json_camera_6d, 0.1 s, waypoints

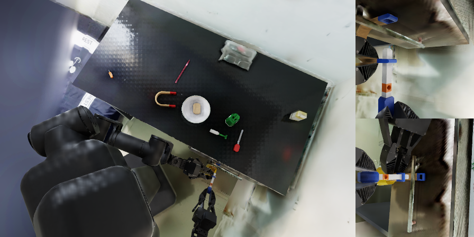R 145 348 857, 30 -57 76, 92 37 -9, 18. L 165 284 917, 83 42 37, -38 91 -18, 6. Camera 808, 0 -21 -98
{"right": {"position": [0.145, 0.348, 0.857], "rotation": [0.235, -0.729, -0.643, 0.923, 0.374, -0.087], "gripper": 0.018}, "left": {"position": [0.165, 0.284, 0.917], "rotation": [0.414, -0.007, -0.910, -0.382, 0.906, -0.181], "gripper": 0.006}}

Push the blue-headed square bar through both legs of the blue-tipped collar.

{"right": {"position": [0.147, 0.340, 0.858], "rotation": [0.236, -0.728, -0.644, 0.923, 0.376, -0.088], "gripper": 0.000}, "left": {"position": [0.165, 0.284, 0.918], "rotation": [0.413, -0.007, -0.911, -0.383, 0.906, -0.180], "gripper": 0.000}}
